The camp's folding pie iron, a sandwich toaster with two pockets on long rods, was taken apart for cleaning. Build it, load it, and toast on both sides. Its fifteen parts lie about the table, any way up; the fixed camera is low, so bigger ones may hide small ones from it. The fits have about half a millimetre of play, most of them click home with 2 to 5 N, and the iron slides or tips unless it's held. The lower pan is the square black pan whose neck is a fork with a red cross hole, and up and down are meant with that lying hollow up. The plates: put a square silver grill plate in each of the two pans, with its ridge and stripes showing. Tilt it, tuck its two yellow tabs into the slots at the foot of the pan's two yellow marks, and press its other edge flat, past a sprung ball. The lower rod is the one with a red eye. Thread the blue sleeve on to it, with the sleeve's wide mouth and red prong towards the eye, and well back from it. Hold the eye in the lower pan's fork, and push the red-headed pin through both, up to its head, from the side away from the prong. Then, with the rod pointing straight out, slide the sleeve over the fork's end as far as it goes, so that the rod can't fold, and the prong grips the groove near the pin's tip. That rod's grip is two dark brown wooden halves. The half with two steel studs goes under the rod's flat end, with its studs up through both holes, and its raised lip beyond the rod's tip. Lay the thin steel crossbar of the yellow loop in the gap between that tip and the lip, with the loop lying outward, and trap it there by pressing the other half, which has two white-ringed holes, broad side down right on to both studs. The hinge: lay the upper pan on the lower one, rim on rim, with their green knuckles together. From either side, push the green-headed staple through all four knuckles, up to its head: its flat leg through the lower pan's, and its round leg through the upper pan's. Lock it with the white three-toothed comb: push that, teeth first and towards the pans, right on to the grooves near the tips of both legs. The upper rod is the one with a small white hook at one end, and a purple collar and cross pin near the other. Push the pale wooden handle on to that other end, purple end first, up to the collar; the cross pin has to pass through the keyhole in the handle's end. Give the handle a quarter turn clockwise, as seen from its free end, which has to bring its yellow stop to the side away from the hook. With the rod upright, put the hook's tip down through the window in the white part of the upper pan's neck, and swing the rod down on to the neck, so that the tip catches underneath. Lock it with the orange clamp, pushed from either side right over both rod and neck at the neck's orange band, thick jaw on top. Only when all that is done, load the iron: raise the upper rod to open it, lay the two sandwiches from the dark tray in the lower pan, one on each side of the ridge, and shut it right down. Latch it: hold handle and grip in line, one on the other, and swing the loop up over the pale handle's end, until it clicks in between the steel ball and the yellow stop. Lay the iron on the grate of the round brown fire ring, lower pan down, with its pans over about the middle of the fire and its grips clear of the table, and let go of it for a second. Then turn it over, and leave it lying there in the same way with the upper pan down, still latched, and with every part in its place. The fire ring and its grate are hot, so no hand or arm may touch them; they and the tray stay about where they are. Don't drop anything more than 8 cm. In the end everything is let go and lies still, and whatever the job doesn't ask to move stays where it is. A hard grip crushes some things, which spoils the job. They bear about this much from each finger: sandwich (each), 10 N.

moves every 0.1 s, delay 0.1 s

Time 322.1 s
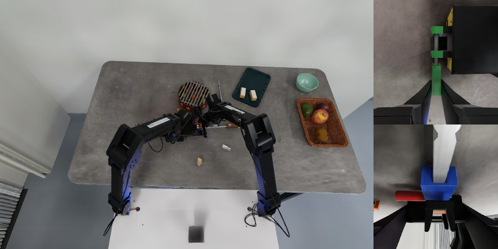C561 R509743380430571493511501401077 L491744364501598518600498505011

R499499498 L499502506
R498499498 L499502505
R498499498 L499502504
R499499498 L499501503
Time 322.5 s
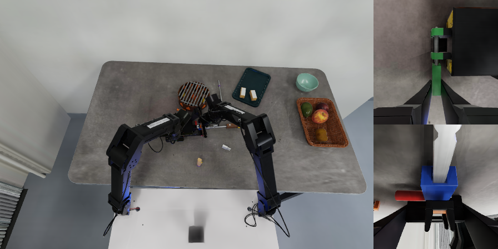C561 R509743380430571493511501401077 L491744365501598519600498506011

R499499498 L499501502
R499499498
R499499498
R499499498
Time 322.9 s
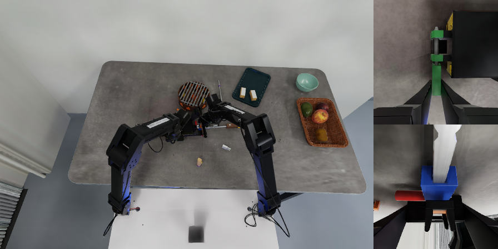C561 R509743380430571493511501401077 L491744366501598520600497507011

R499500498
R499500499500500501460
R499499499500500501460
R499499499500499501460
hold
